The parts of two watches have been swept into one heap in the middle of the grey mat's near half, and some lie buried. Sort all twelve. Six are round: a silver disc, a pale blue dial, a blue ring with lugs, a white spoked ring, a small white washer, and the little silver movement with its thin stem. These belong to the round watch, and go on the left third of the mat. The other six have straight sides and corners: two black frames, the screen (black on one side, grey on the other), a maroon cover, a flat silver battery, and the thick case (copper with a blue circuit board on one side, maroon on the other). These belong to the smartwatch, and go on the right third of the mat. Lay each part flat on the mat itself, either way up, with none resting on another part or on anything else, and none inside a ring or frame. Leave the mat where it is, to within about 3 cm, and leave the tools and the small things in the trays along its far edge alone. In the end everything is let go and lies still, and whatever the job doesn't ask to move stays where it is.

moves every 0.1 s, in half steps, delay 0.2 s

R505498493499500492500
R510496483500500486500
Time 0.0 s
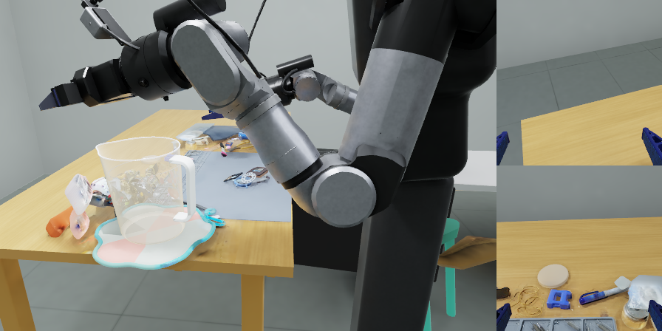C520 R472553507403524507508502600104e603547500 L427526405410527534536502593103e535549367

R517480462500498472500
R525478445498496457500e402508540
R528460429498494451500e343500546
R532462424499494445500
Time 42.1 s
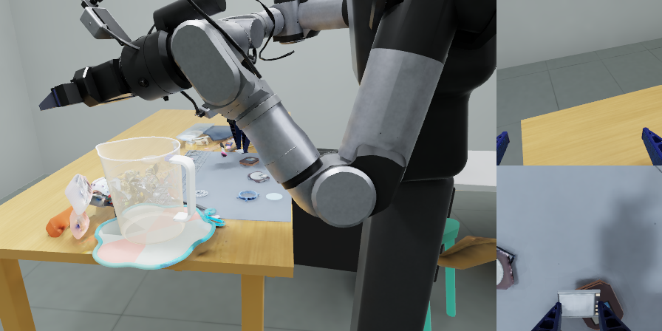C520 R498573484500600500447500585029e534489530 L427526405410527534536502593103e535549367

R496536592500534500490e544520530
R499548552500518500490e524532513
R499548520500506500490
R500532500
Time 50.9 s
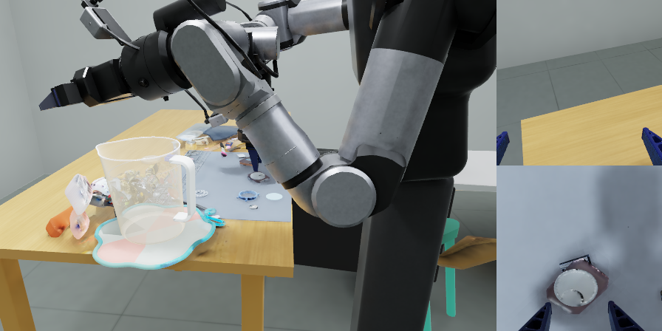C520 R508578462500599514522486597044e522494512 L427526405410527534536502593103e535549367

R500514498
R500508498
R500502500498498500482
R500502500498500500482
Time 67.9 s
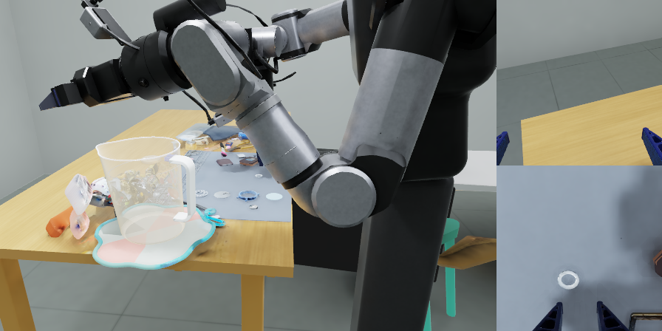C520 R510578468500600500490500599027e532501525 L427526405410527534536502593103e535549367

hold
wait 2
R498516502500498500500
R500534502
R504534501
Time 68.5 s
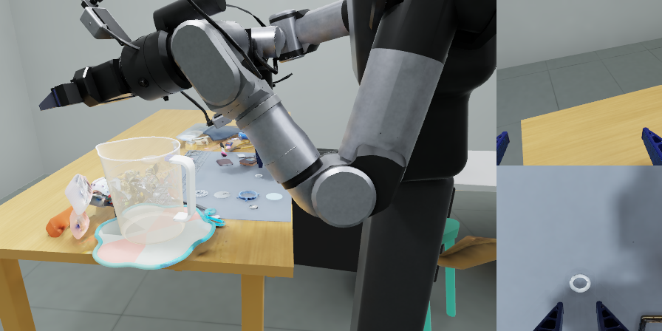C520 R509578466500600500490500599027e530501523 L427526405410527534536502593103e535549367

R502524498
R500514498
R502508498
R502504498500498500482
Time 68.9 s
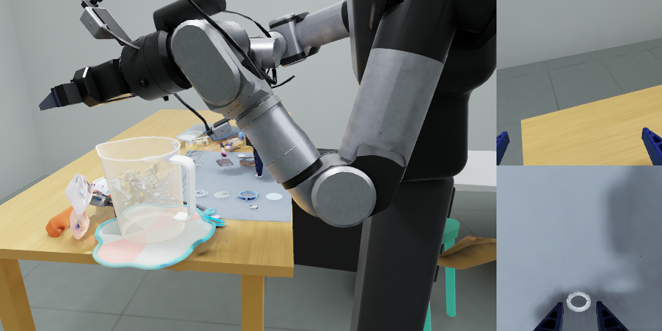C520 R509584466500600500489500599027e531504523 L427526405410527534536502593103e535549367

R500504500500498500482
R500502500498498500492
R500500498498500500493
R500502498500502500493
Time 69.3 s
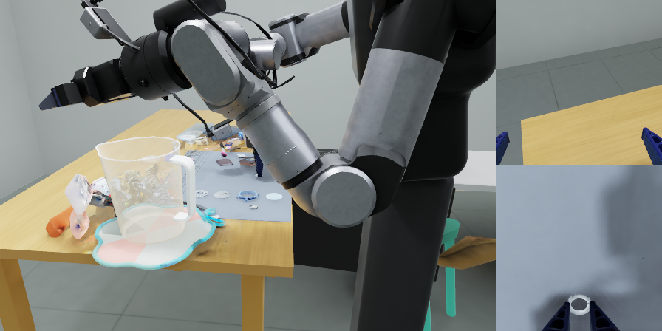C520 R509584466500600501488499599017e531504523 L427526405410527534536502593103e535549367

R500502498500500500493
R500492500
R500484500
R502456484
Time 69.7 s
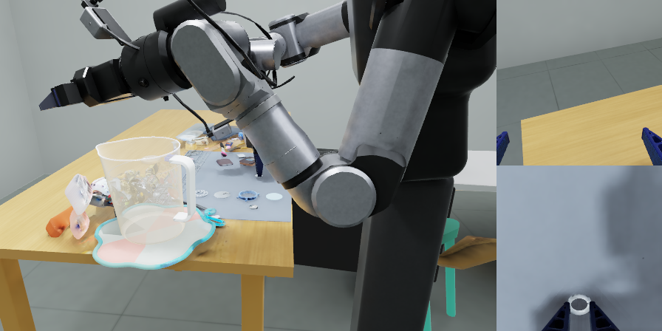C520 R509584466500600500488500599017e531504522 L427526405410527534536502593103e535549367

R504432470
R502448456
R504474452
R506490471e484484482
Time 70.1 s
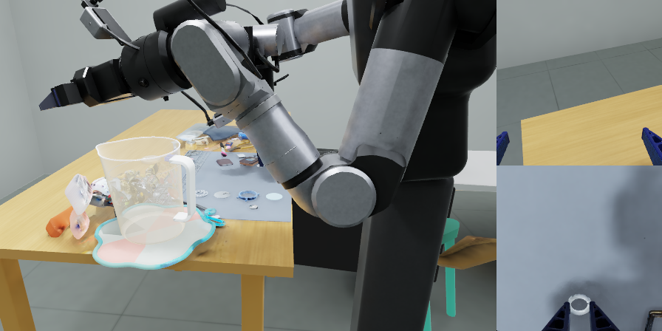C520 R510576462500600501489500599017e528501521 L427526405410527534536502593103e535549367

R501496492e494484497
R497500504
hold
hold
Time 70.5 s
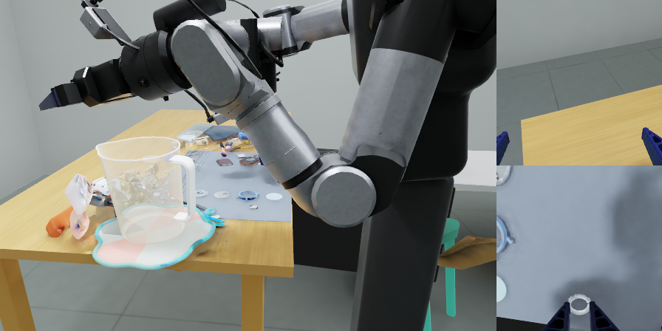C520 R511573457500600500488500599017e525499517 L427526405410527534536502593103e535549367

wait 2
R504500482
R507500465
R511498431
R514498409
R516500397e466494409
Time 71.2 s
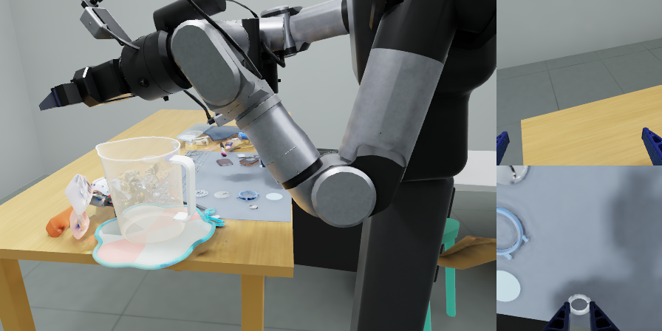C520 R512573454500600500488500599017e524499514 L427526405410527534536502593103e535549367

R513500399e470488403
R511518413
R511538429
R507546463
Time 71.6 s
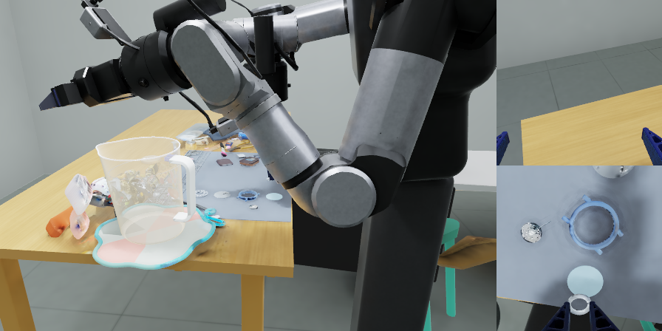C520 R515574431500600500488500599017e517499495 L427526405410527534536502593103e535549367

R502546488
R500532500
R502516498
R502506498500500500514e498492500
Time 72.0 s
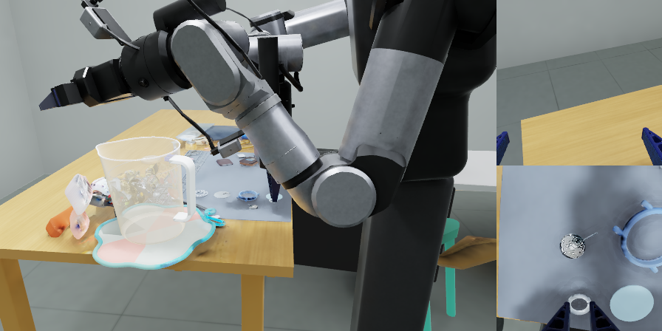C520 R516582424500600500488500599017e517503486 L427526405410527534536502593103e535549367

R502504500500500500509e496488499
R498500502500500502505
hold
hold
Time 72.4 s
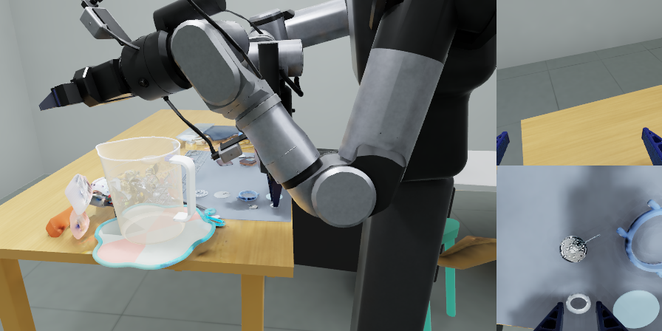C520 R516584424500600500488500599026e517503486 L427526405410527534536502593103e535549367

hold
hold
R500482500
R498464502
R485434524500502500509
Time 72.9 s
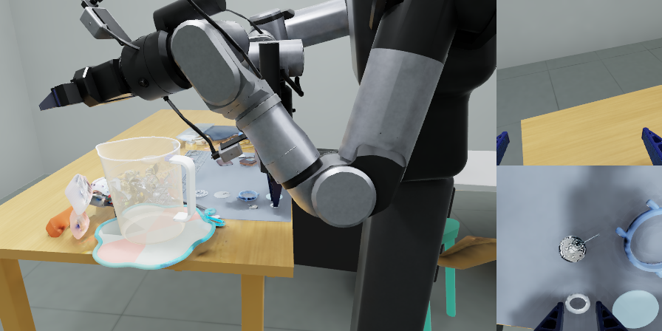C520 R516583424500600500488500599026e517502487 L427526405410527534536502593103e535549367

R472416545500504500509
R457412563498504502518
R454414573498504500514
R453416579500504500520
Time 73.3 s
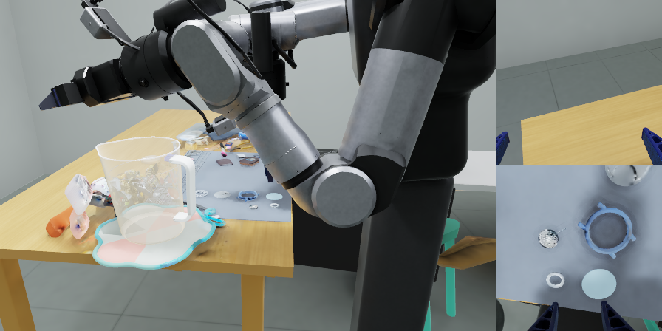C520 R512570431500600500490500600037e516494493 L427526405410527534536502593103e535549367

R454416575500504502514e516432561
R452418576500504502521e521428557
R447416578500506502515
R454420575500506500519
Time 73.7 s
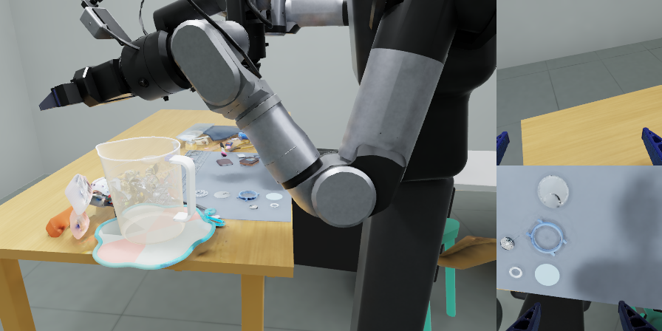C520 R504555446501600500492500600060e518484506 L427526405410527534536502593103e535549367

R454422571498506500513
R467444552498506500511e521448523
R478464531500504502505e519450513
R490484517
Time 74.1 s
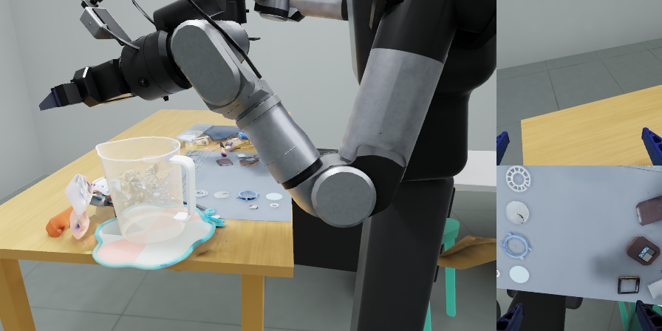C520 R494537463501600500496500600086e523473515 L427526405410527534536502593103e535549367

R497496506
hold
hold
hold
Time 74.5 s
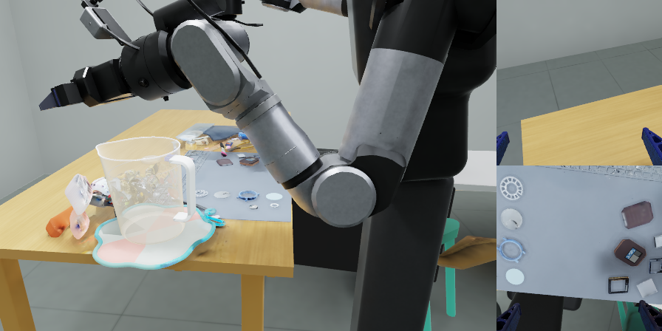C520 R492533466499600501497499600089e525468516 L427526405410527534536502593103e535549367

hold
hold
hold
hold
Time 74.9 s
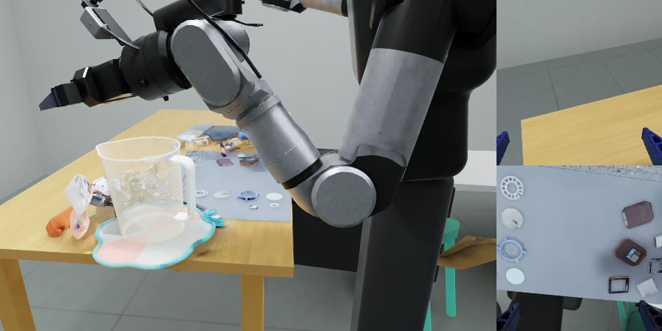C520 R492533466500600500497500600089e525468516 L427526405410527534536502593103e535549367

hold
hold
hold
hold
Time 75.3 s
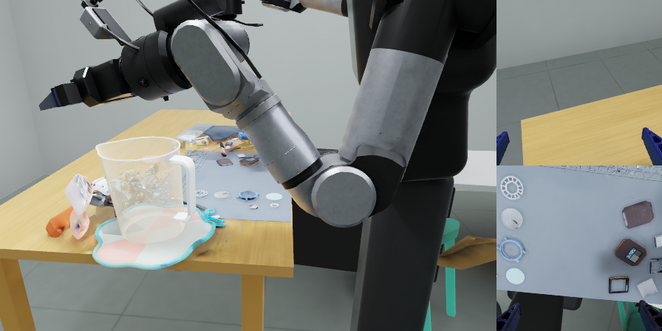C520 R492533466500600500497500600089e525468516 L427526405410527534536502593103e535549367

hold
hold
hold
hold
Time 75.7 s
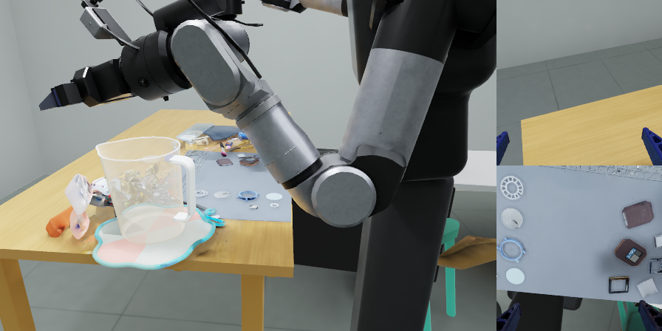C520 R492533466500600500497500600089e525468516 L427526405410527534536502593103e535549367

done
